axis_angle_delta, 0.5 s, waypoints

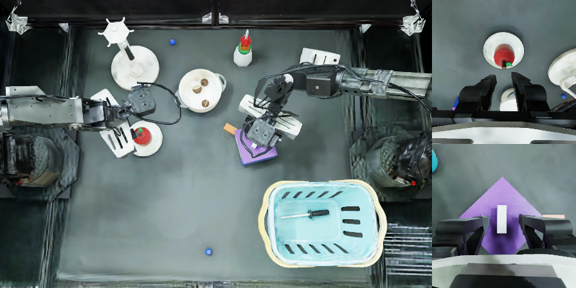R 57 -109 67, -43 26 -87, 50 87 1, 38. L 69 204 122, 11 -23 -97, 89 45 0, 23. Camera -120 0 850, 21 0 -98, 0 -100 0

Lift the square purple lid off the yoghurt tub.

right position: -0.2 -0.1 -0.1; rotation: -0.48 0.39 0.79 0.3; gripper: 0.0
left position: 0.0 -0.1 0.1; rotation: -0.81 -0.50 -0.31 0.2; gripper: 2.4
